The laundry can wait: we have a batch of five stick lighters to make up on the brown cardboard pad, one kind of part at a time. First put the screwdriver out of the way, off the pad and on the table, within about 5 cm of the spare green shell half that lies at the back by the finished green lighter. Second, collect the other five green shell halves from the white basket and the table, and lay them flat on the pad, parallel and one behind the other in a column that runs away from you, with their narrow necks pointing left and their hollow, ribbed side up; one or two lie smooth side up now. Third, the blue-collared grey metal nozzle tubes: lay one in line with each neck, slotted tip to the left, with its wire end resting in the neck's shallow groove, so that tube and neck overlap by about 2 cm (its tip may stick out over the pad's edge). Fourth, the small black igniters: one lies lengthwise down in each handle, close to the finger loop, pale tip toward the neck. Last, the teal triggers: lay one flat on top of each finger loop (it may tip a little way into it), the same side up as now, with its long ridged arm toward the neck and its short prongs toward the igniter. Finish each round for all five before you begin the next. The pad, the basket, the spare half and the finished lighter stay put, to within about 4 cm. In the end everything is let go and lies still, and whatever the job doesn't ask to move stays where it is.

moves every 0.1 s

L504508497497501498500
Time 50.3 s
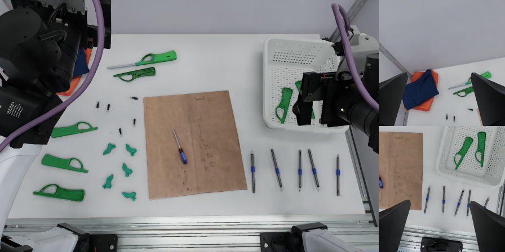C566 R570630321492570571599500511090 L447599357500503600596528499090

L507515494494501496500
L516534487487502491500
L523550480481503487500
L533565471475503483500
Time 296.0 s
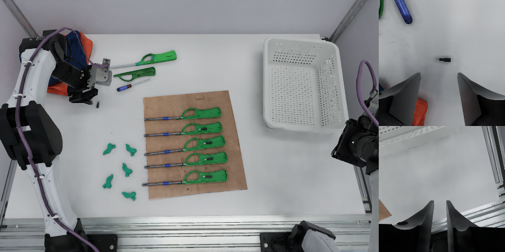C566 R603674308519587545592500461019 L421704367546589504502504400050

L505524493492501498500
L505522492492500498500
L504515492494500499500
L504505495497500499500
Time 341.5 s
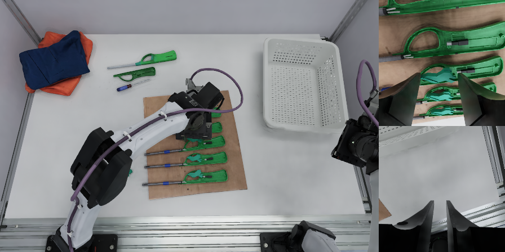C566 R603674308519587545592500461019 L507711331509596526600492495051

L493511495497501502490
L493510494497501502514
L495505496498501501510
L495505497498501501509
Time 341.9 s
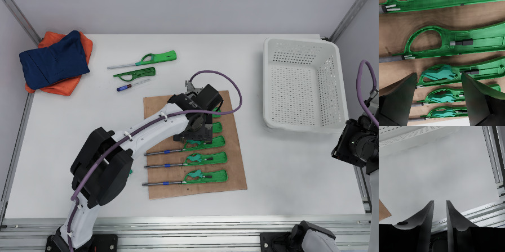C566 R603674308519587545592500461019 L506714329508597524600494495061

L496504497
L499500500
hold
L501497500
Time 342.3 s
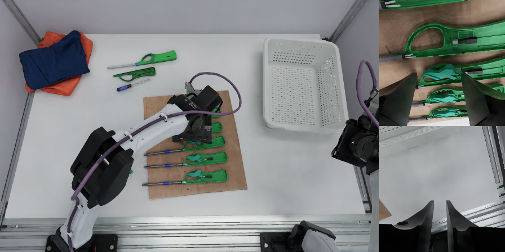C566 R603674308519587545592500461019 L506714329507597523600494494061

L501494500
L501490500
L500485500
L500478501
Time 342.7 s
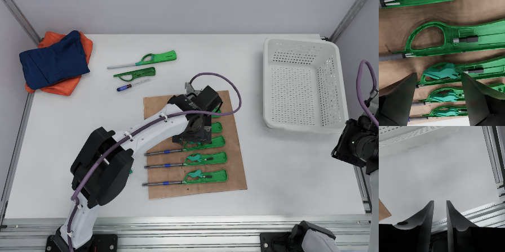C566 R603674308519587545592500461019 L506714328507597522600495493061

L501472502
L503466503
L502464502
L498466500501504500500
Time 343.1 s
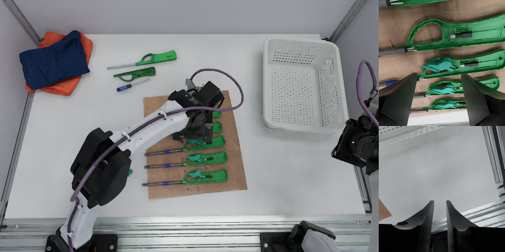C566 R603674308519587545592500461019 L506709329507597522600495493061

L494467498500507501500
L484472493499520503500
L476474490498531505500
L465477486498543507500
